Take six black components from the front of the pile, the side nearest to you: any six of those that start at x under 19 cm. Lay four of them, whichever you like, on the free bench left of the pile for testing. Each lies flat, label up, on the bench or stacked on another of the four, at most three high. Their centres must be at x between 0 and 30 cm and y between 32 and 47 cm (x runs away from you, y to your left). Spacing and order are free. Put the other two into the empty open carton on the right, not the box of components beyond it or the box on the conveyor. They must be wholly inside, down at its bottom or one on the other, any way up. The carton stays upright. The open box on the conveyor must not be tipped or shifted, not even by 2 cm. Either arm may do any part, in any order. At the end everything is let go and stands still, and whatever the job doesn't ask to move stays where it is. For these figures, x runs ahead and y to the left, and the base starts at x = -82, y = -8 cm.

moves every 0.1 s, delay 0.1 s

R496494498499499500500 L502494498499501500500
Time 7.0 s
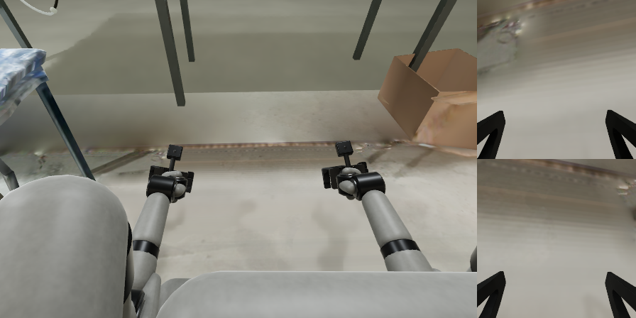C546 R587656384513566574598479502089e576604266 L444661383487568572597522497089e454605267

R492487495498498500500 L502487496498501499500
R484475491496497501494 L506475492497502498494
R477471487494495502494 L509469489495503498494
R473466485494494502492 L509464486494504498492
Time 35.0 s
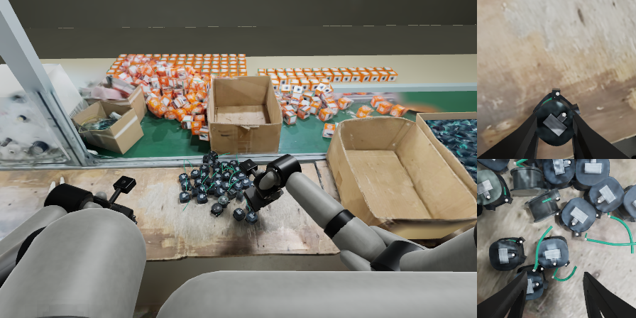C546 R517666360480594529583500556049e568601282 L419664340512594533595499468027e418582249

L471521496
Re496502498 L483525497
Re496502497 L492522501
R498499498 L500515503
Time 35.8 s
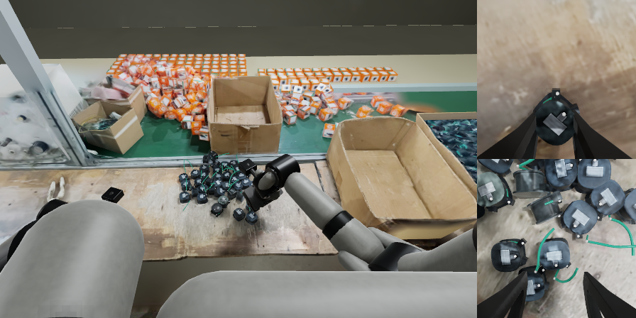C546 R517666360480594529583500557049e568602282 L411675339510594533595500469035e419583252

L501502499
L500497497
L499493496
L500485494
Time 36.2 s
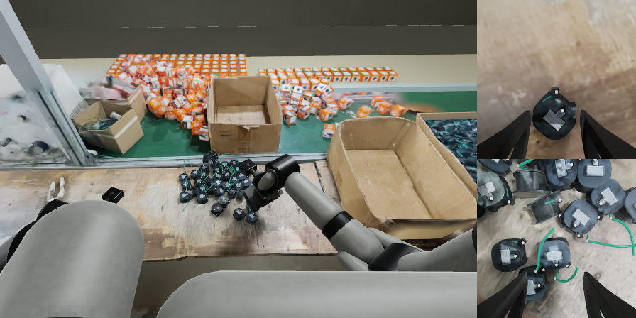C546 R517666360480594529583500556049e567602281 L411674339511594533595500468043e419583251

L499482493
L500484492
L503489492
L504492493
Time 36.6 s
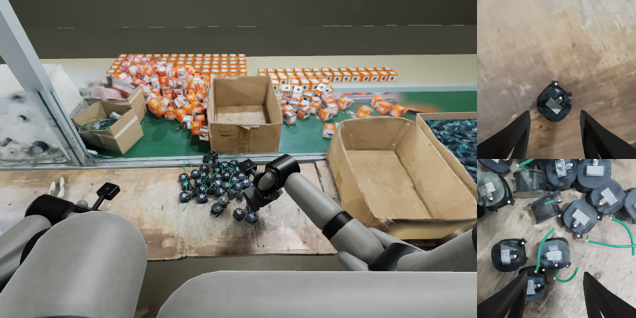C546 R517666360480594529583500556049e567602281 L411667338511594534595500469043e417580248

L504493496
L503493497
L503493497
L502493497
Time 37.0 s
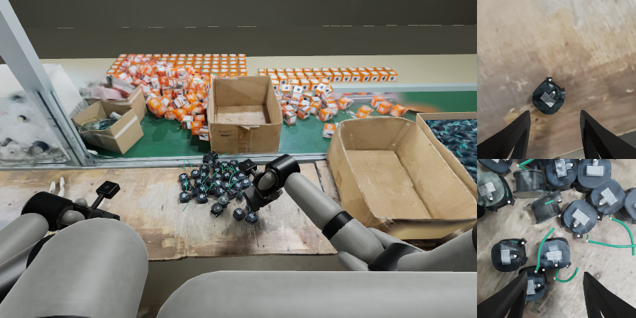C546 R517666360480594529583500556049e567602281 L412664337511594534595500469043e416579247

L503494497
L503496497
L501499498
hold
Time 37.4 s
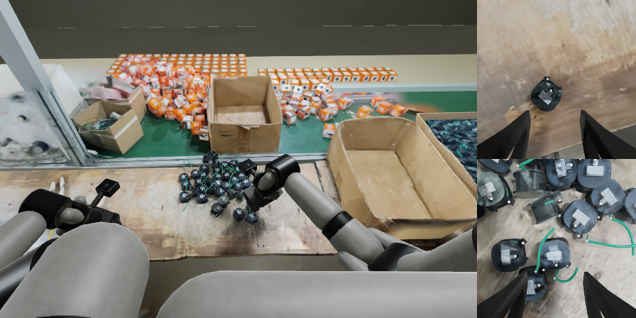C546 R517666360480594529583500556049e567602281 L413662337511594533595500469043e416578246

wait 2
R499505502
R496511504
R495520506
R494522509
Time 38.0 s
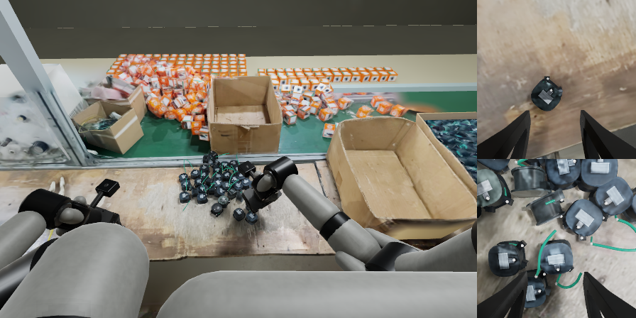C546 R516671361480594528583501556049e565602282 L413662337511594533595500468043e416578246

R495515508
R496508506
R498501506501500500460
R500499504500500500460
